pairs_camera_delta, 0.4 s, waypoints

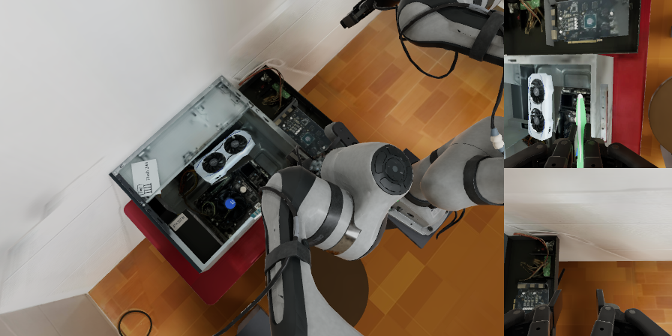R 249 -379 788, -27 -2 96, 70 -69 18, 42. L 108 18 758, -23 4 97, 68 73 13, 10. Camera 997, 0 -26 -97

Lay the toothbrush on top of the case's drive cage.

R: position x=+0 y=+0 z=+0 rotation rx=-0.1 ry=+0.1 rz=+0.0 grip=-1 | L: position x=-129 y=-122 z=+45 rotation rx=+0.3 ry=+0.5 rz=+0.5 grip=-10
